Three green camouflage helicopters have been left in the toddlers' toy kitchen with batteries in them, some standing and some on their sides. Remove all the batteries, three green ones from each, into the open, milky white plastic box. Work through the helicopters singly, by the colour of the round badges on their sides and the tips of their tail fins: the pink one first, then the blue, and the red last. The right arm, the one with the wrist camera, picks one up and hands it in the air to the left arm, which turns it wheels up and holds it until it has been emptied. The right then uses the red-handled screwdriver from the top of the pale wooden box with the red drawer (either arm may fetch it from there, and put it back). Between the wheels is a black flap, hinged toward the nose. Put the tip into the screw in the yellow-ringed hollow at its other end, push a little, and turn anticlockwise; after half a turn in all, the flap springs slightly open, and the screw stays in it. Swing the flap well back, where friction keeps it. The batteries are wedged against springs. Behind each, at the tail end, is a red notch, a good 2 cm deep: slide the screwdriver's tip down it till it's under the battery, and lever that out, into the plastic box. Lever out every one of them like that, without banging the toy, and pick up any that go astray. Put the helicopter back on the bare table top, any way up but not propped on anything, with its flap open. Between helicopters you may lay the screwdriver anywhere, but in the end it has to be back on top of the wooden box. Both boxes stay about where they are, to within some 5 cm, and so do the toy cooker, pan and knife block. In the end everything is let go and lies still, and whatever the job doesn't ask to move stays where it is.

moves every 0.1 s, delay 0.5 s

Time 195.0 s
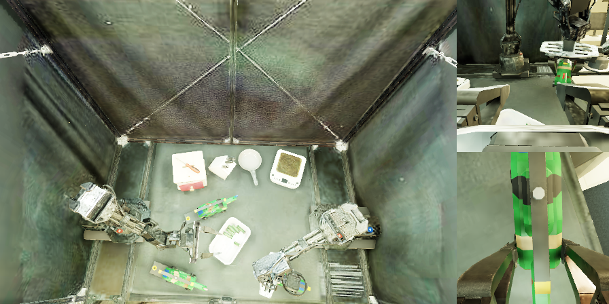C565 R547787249543590492469506405044 L496763273599511495506498600062

R494489506500523501490
R494489507499523501490
R493489507499523502490
R493490508499524501490
R493489507500524501490
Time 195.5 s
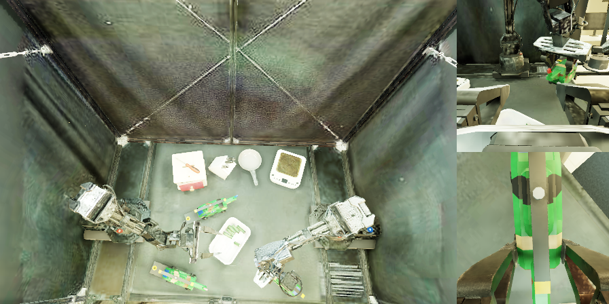C565 R545784253537591479438507422044 L496763273599511495506498600062

R493489508500524501490
R493489507499523502490
R493490508499523502490
R493490508500524502490
R492489508500524501490
